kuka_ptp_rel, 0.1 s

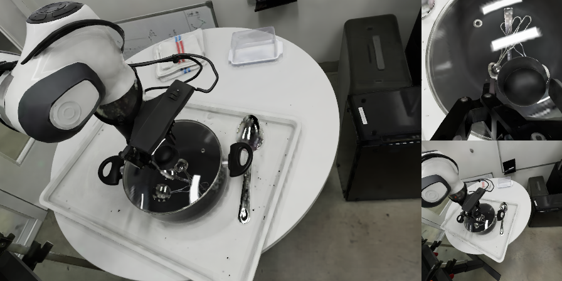R joints -19 35 8 -129 -11 163 -91, 510 -81 150, 0 0 -100, -100 1 0, 64. Camera 358 -449 615, 38 48 -79, 48 -83 -27

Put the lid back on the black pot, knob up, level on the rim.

PTP_REL {A1 -0.58, A2 -2.03, A3 0.71, A4 -0.61, A5 0.40, A6 -1.39, A7 -0.25}
GRIP(88.0)
